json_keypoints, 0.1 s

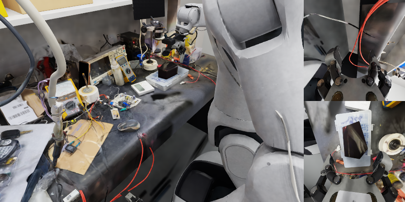R 375 -266 117, 11 43 -90, 97 -25 0, 121. L 179 405 -97, 90 -16 -41, 40 -7 91, 81. Camera -42 604 562, 42 -67 -61, -85 -53 0
{"right": {"points": [362.4, -317.4, 224.7, 307.2, -248.6, 117.2, 443.3, -283.8, 116.7]}, "left": {"points": [70.9, 423.7, -47.8, 199.2, 401.3, -50.8, 158.4, 408.3, -143.1]}}

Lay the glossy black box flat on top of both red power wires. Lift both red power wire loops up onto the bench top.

{"right": {"points": [364.3, -311.4, 214.7, 309.5, -242.2, 107.2, 445.4, -278.4, 106.7]}, "left": {"points": [85.3, 421.6, -52.7, 206.8, 400.2, -70.9, 179.5, 405.0, -132.8]}}
